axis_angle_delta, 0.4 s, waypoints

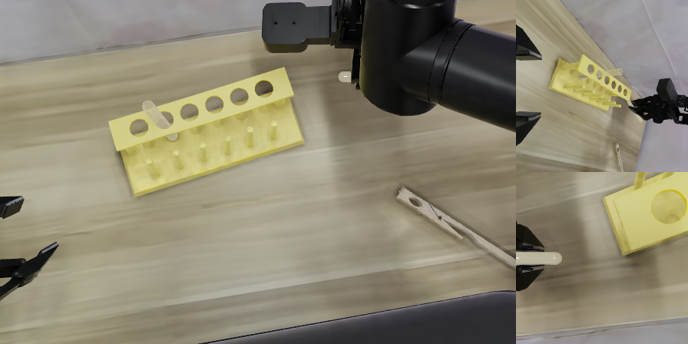R 457 -163 48, -1 -5 -100, 98 -19 0, 13. L 304 249 152, 41 -71 -57, -87 -50 0, 57. Camera 161 23 941, 21 -3 -98, -15 -99 0

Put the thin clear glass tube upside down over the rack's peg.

right position: -0.3 1.6 1.1; rotation: 0.82 -0.46 -0.33 4.5; gripper: 0.0
left position: -0.1 0.0 0.0; gripper: 5.8
